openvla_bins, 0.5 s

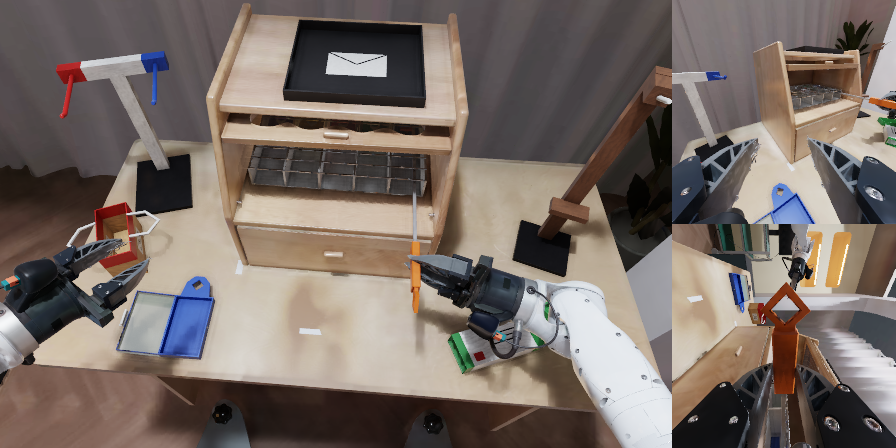R 126 61 700, -94 -29 18, 2 -57 -82, 24. L -319 50 653, 56 -51 65, 82 48 -32, 60. Camera 821, 0 -56 -83

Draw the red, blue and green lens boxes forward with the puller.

133 92 153 127 143 119 0 128 128 128 128 128 128 173
